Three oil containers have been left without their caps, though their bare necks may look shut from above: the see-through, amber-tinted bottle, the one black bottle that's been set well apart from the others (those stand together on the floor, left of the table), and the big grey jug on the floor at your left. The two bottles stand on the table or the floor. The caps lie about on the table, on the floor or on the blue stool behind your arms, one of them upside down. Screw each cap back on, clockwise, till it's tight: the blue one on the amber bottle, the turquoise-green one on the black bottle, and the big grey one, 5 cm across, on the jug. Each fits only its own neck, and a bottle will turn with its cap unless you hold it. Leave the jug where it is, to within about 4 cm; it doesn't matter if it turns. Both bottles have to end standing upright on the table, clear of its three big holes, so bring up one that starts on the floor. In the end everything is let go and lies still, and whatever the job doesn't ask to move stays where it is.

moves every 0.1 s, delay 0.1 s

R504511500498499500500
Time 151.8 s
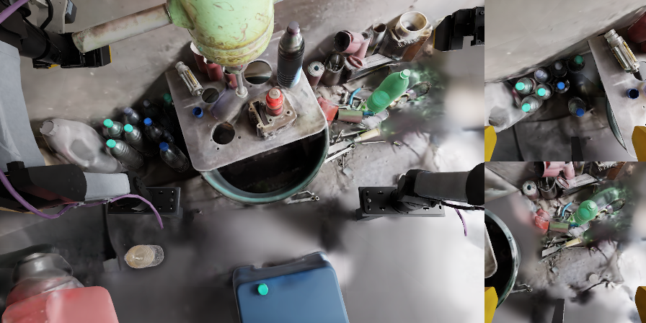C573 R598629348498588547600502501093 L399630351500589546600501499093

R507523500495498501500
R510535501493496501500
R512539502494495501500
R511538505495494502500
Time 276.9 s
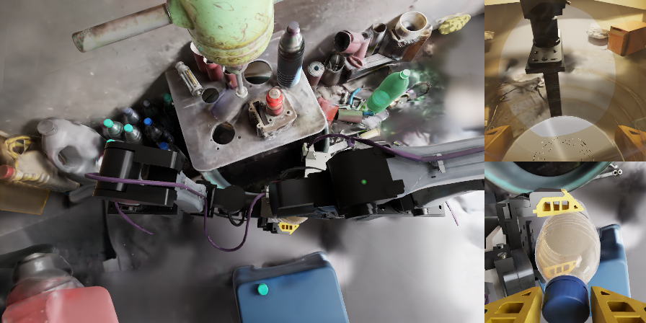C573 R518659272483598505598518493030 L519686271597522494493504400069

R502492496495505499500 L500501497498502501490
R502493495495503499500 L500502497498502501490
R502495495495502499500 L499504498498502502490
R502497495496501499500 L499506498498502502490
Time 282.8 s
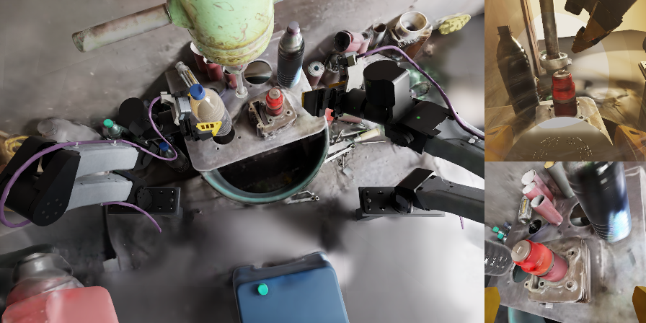C573 R530660342436549559576545547091 L469660332596501527527510404069

R500492527520494504500 L477515520493492503490
R498489525522493504500 L479517519492493503490
R497487527524492504500 L477518522492493502490
R501492530524493503500 L473518528492491502490
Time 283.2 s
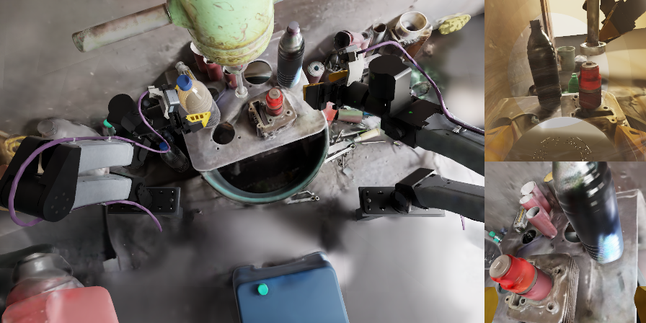C573 R531662350433541561574539555092 L460661339593501537536511407069

R500496532527492501500 L473519530493490502490
R497493530530490501500 L477518524494491501490
R496489524528491501500 L484517516494494501490
R495486520528492501500 L490518509494496501490
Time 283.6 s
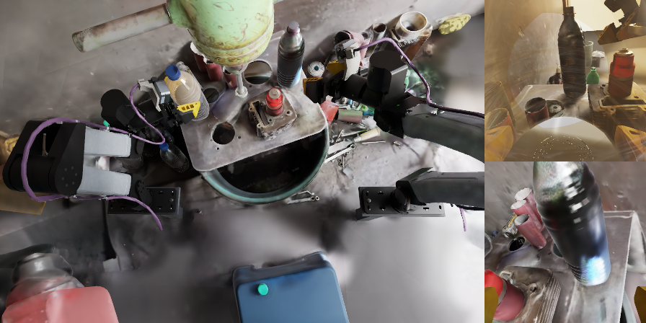C573 R531667359430534562571529564092 L452665348588503547547509412069

R493483517528492502500 L494516505494498501490
R494487517526493502500 L495517504494498500490
R496488513522495502500 L494517504493498500490
R497485511521496502500 L495517502492498500490
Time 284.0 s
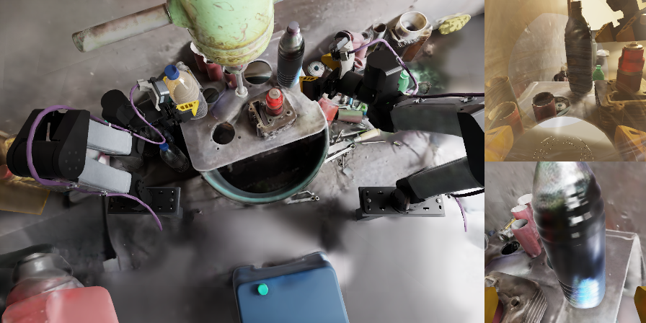C573 R529668363426526562567519572092 L450666349587503548548510413069

R497483509520497502500 L496516501491498500490
R497486509519497502500 L496517500490499501490
R497488510518497502500 L496521500488499501490
R496488510518497502500 L496523500488499501490
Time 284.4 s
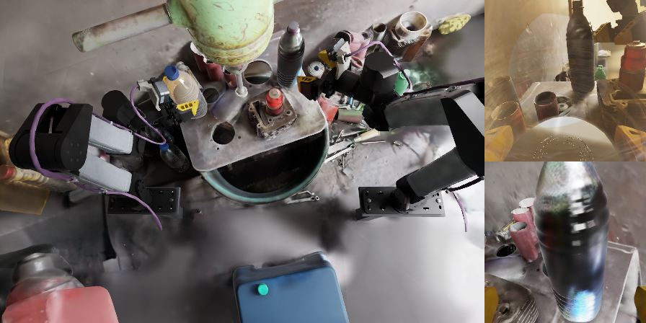C573 R527670366423519561564510577092 L450667350587502549548511413069

R497485509517498503500 L496523500487498501490
R499481508515499503500 L496520500488498501490
R500478507514499504500 L496517499490498500490
R500479506512499504500 L496517499490498500490
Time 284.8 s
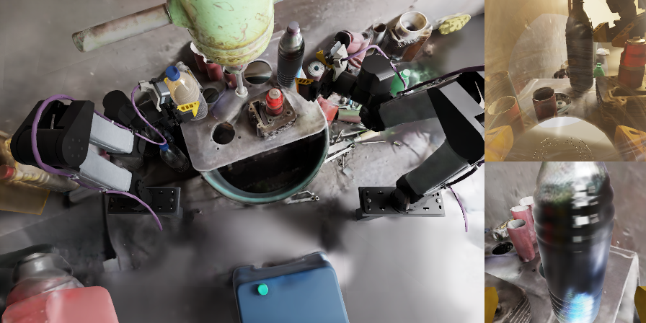C573 R526671367422517561562505578092 L450669350587503548548509413069

R500482505510499504500 L496517499490498500490
R501484505509500503500 L496516499489498501490
R502486505508500503500 L496515499489498500490
R502487504507500503500 L497515498490499500490
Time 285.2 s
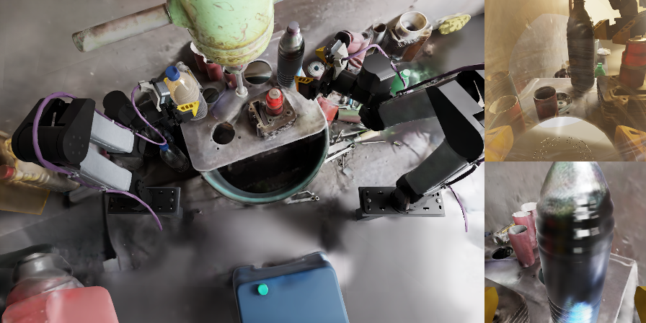C573 R526669367422513561562503579092 L450670350587503549549509413069

R501488503506500502500 L499512497492499500490
R499491501505500502500 L499511497493500500490
R499494500503500501500 L500509497494500500490
R499497500 L500505499496500500490
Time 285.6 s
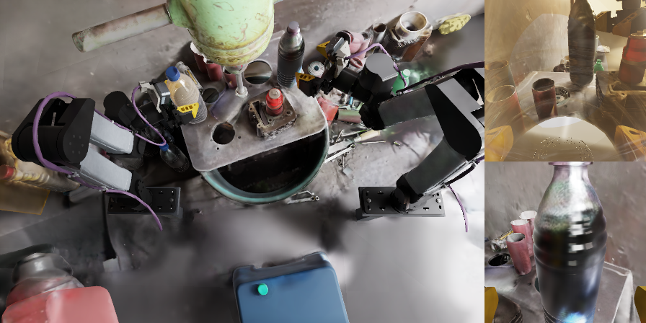C573 R526667368422508561562500579092 L449672350587506549549504413069

L500502500
hold
hold
hold
L500501500500500500525
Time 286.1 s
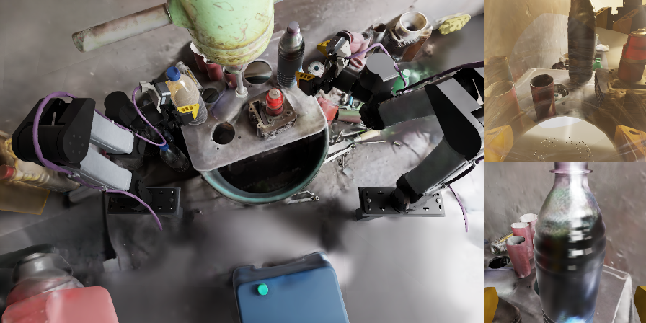C573 R526666368421507562562499579092 L449673350587507549549502413069

L500501500500500500525
L500501500500500500517
hold
L500502500
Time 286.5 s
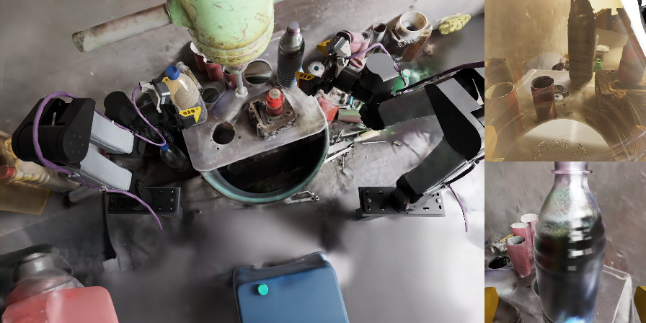C573 R526666368421507562562499579092 L449672350587506549549503413092

L500502500
L498502497
L496502495
L492502491498500501500
L490501486
L487499483
L486499482498502501500
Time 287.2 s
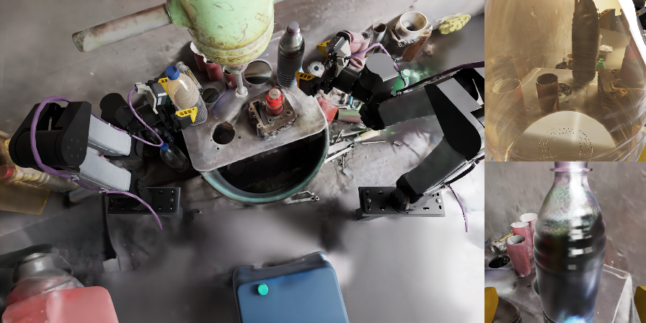C573 R526666368422508561562499579092 L446671349585506552552503414092

L484500482497503501500
L484500481496504501500
L484495480495504500500
L484492479493504498500
